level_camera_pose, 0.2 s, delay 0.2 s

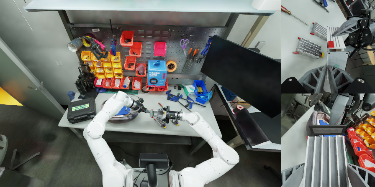R 153 935 591, -89 33 32, 3 -65 76, 57. L 69 911 581, 80 60 -7, 45 -67 -59, 1. Camera 1112, 0 75 66, 100 0 0
R538734398411533532503435576057 L517728395580560493545433441001

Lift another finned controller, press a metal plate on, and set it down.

R538734398411533532503435576015 L518729396580560493545433441000
